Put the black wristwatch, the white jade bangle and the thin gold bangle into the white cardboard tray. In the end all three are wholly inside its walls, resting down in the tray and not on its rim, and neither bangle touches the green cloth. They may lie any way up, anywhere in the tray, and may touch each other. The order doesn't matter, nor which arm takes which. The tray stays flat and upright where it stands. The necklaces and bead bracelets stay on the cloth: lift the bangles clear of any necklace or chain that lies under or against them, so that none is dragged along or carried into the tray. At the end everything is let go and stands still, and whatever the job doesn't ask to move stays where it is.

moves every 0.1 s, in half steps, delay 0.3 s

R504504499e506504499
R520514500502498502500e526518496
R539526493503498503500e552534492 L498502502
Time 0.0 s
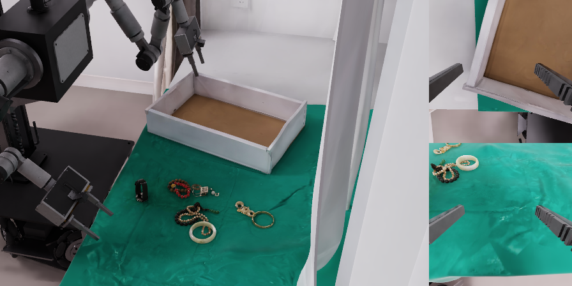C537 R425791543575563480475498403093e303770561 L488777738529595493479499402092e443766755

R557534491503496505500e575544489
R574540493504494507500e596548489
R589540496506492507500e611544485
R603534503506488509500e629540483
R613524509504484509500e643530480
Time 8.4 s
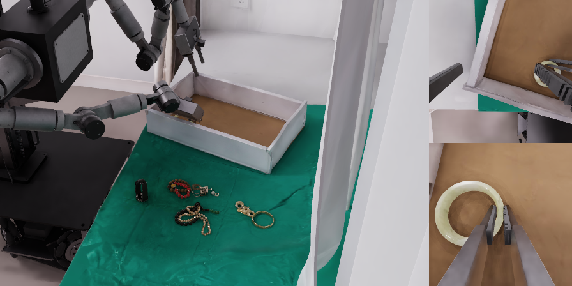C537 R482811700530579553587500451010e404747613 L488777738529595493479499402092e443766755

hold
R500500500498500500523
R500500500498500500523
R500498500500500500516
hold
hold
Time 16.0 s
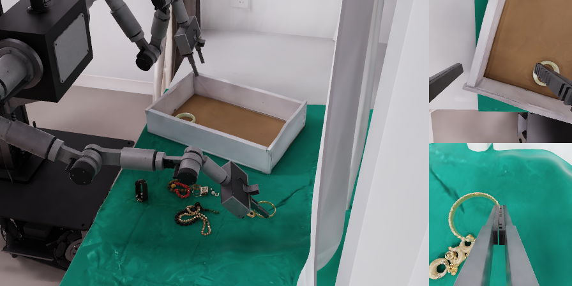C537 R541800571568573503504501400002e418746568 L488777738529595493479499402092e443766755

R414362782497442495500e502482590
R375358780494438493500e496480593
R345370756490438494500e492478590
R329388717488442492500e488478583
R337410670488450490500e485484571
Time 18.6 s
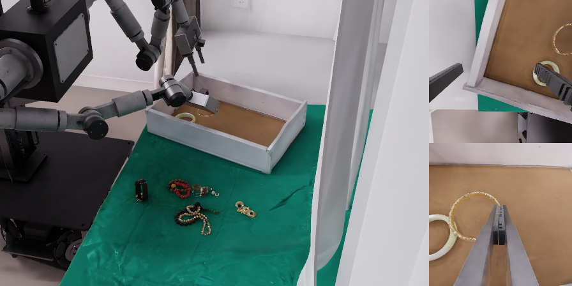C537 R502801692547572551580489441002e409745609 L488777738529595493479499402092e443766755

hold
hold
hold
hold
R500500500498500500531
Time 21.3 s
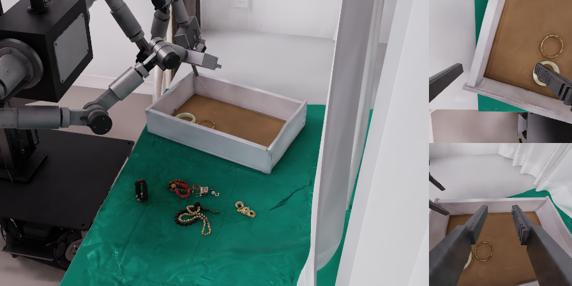C537 R503745695558555560578485439032e413739607 L488777738529595493479499402092e443766755

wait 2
R497506497498502502500e498502500
R494524483497508507500e494510499
R492546463494516512500e487522499
R487566443491524516500e482532500
R479578427490532519500e475540499
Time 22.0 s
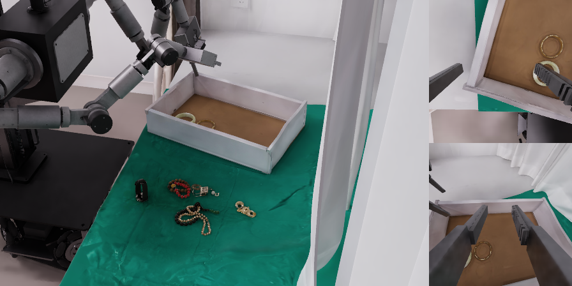C537 R503746693558557558576487436032e413740607 L488777738529595493479499402092e443766755

R473584408491542523500e467548499
R464590387491552523500e459552501
R453588373493560522500e453556500
R440582362495568522500e447556502
R424572355496576519500e444552504
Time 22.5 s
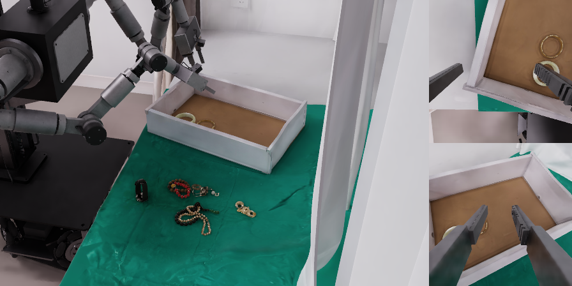C537 R497767671562572532551493414032e405750607 L488777738529595493479499402092e443766755

R410560354499580515500e439550503
R397550359503580512500e435548504
R387540370504580507500e435542504
R381532383503578505500e440534505
R386524403505570503500e444528504
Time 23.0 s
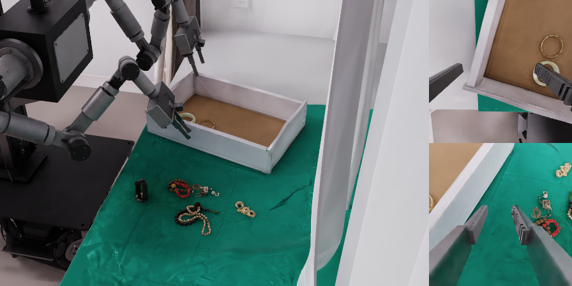C537 R476785633556582488483497402032e391764608 L488777738529595493479499402092e443766755

R394518421506562501500e450522505
R406514439504554501500e458516503
R429508459502540500500e470510503
R458504477502522500500e482508500
R486502491500506500500e492504500
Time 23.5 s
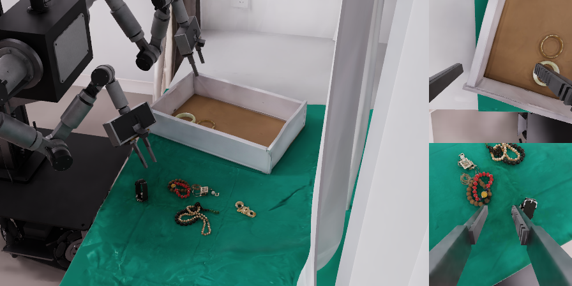C537 R447791608536585461427500431032e378771609 L488777738529595493479499402092e443766755

hold
hold
hold
hold
R505508493500506500509
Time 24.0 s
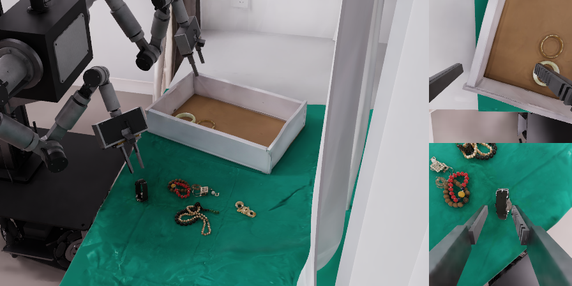C537 R441791605533585458421500438032e374772609 L488777738529595493479499402092e443766755

R509516486500510500509
R511520483500510500500
R509516486500508500500
R508516488
R508520488500502500500
R508520488
R506518490500502500500e504508483
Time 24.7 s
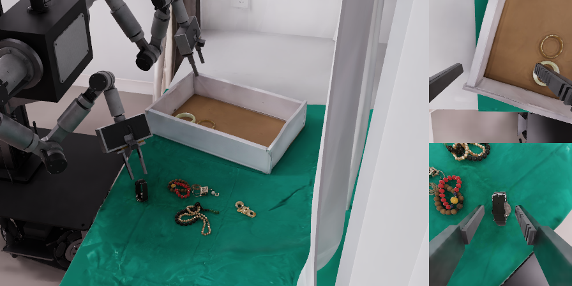C537 R443795601530585456417500444041e374773608 L488777738529595493479499402092e443766755

R505512493e505504487
R503510493
R503512495
R502508498500500500460
R502502500500500500460
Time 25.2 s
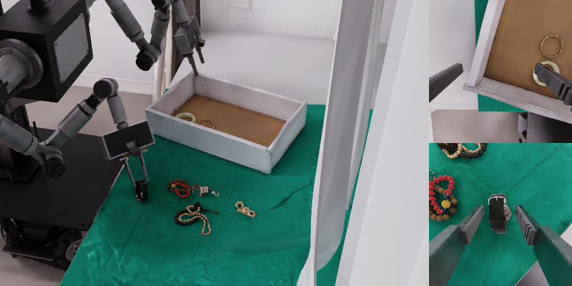C537 R444800599529585455416500446041e374774605 L488777738529595493479499402092e443766755

R500500500500500500471
R500500500500500500484
R500500500500500500485
R500500500500500500485
R500500500500500500485
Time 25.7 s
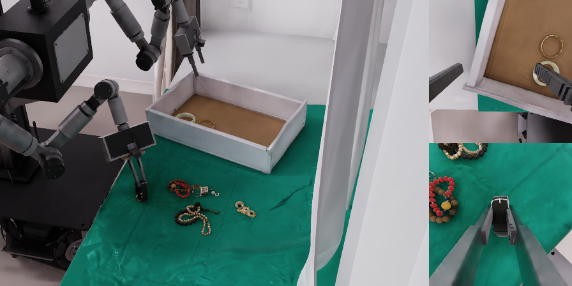C537 R445801598529585455416500446017e375774605 L488777738529595493479499402092e443766755

R500488500
R500476500
R500474500
R500472500
R500472500
R502478500
R500490500
hold
